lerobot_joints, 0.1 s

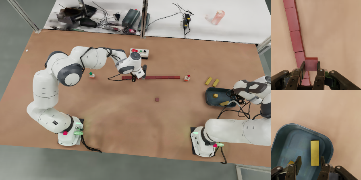R joints -8 -8 -34 -159 -8 152 36, 298 -764 96, 0 0 -100, -93 -36 0, 48. L joints -29 36 -22 -105 23 136 30, 439 50 59, 2 2 -100, -100 4 -2, 28. Camera -141 14 1178, 39 1 -92, 8 -100 2
{"right_j1.pos": -7.6, "right_j2.pos": -8.1, "right_j3.pos": -33.7, "right_j4.pos": -159.2, "right_j5.pos": -8.2, "right_j6.pos": 151.7, "right_j7.pos": 36.4, "right_grip.pos": 54, "left_j1.pos": -28.8, "left_j2.pos": 36.1, "left_j3.pos": -22.0, "left_j4.pos": -105.3, "left_j5.pos": 23.2, "left_j6.pos": 136.1, "left_j7.pos": 29.8, "left_grip.pos": 32}

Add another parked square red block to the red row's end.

{"right_j1.pos": -7.6, "right_j2.pos": -8.1, "right_j3.pos": -33.7, "right_j4.pos": -159.2, "right_j5.pos": -8.2, "right_j6.pos": 151.7, "right_j7.pos": 36.4, "right_grip.pos": 54, "left_j1.pos": -18.9, "left_j2.pos": 27.1, "left_j3.pos": -22.9, "left_j4.pos": -119.6, "left_j5.pos": 19.5, "left_j6.pos": 141.9, "left_j7.pos": 33.5, "left_grip.pos": 0}
